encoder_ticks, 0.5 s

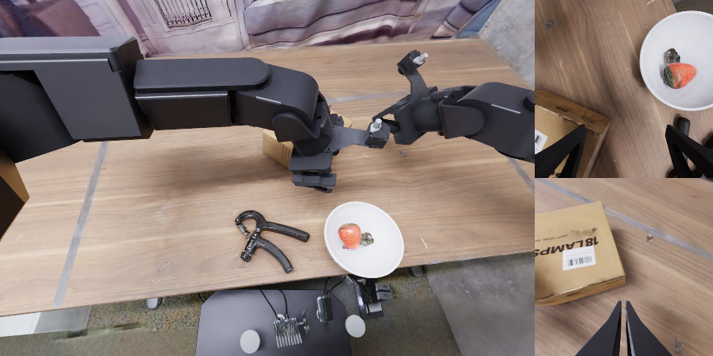R joints -63 59 88 -110 -73 -17 29, 565 -201 136, 56 43 -71, 60 -80 0, 4. L joints 68 -17 -90 100 62 -21 -57, 446 -85 129, -4 -47 -88, -97 24 -8, 77. Torso joints 20. Base. Camera 218 28 501, 49 0 -87, 1 -100 0
1335,2717,3054,791,1213,1858,2381,4,2824,1849,1022,3182,2756,1814,1400,77,20,0,0,2048

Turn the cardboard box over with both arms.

1350,2717,3061,761,1229,1814,2373,3,2852,1829,1045,3069,2712,1603,1503,88,20,0,0,2048
